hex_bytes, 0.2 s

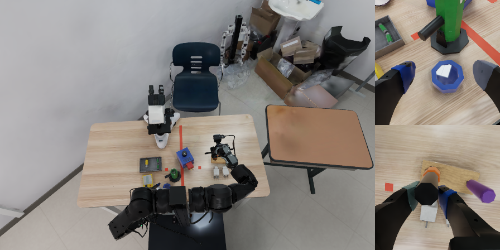R 157 1248 532, -5 94 32, 99 0 16, 21. L -160 1315 340, 38 39 84, 89 9 -44, 67. Camera 1380, -2 86 50, 100 2 0

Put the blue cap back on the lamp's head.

7FE801809800800800FFF7AA81B81D8377F1747532
